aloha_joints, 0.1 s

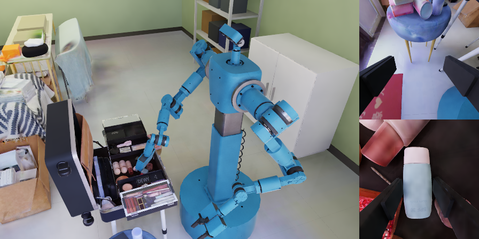R joints 144 -106 -4 43 41 -77 -67, 511 -107 21, 24 -22 -94, -67 -75 1, 45. L joints -50 -92 104 -116 26 32 -20, 331 409 14, 74 -1 -67, -2 -100 0, 72. Torso joints 144. Base. Camera 668 1196 1284, -25 -79 -56, -95 30 0
[-0.876, -1.613, 1.814, -2.029, 0.457, 0.551, -0.353, 1.00, 2.508, -1.850, -0.072, 0.749, 0.723, -1.341, -1.172, 0.63, 0.144, 0.000, 0.000, 0.000]

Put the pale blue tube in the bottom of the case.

[-0.876, -1.613, 1.814, -2.029, 0.457, 0.551, -0.353, 1.00, 2.514, -1.846, -0.083, 0.755, 0.733, -1.338, -1.170, 0.70, 0.144, 0.000, 0.000, 0.000]
